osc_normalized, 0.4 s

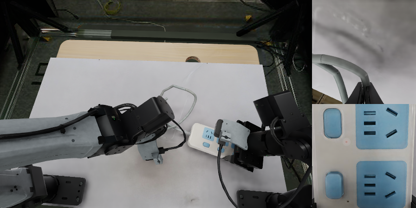R 147 -195 26, 5 36 -93, 97 -25 -4, 70. L 212 27 33, 44 -25 -87, -18 92 -35, 6. Camera 53 -5 558, 37 6 -93, 7 -100 -3

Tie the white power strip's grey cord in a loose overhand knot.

[-0.001, 0.000, 0.000, -0.001, -0.005, -0.001, -0.13, -0.004, -0.003, -0.003, 0.002, 0.015, 0.000, 1.00]
